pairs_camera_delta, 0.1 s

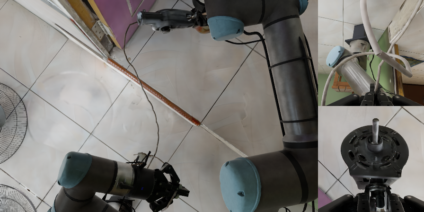R 140 -323 772, 3 -4 100, 10 99 3, 28. L 67 235 603, 84 33 43, 33 -94 7, 4. Camera 1130, -1 -8 -100

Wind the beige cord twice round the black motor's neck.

R: position x=-22 y=+23 z=+17 rotation rx=-0.6 ry=+0.7 rz=+0.4 grip=-28 | L: position x=-57 y=-44 z=-100 rotation rx=+0.6 ry=-1.6 rz=-2.9 grip=-4
